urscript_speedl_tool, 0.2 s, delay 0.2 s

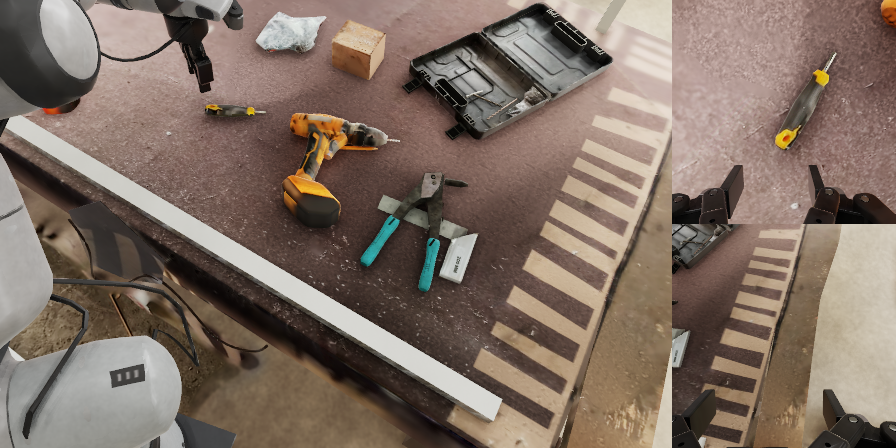R 552 459 190, 17 87 46, 94 -1 -33, 88. L -226 753 780, 2 100 -2, 48 -2 -88, 58. Camera 854, 6 86 51, 100 -7 0

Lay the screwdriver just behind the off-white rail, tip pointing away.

speedl(in_tool([0.000, 0.000, 0.000, 0.00, 0.00, 0.00]), a=5) # right
rq_move(0) # right
speedl(in_tool([0.024, 0.004, 0.089, 0.01, -0.01, 0.50]), a=5) # left
rq_move(98) # left
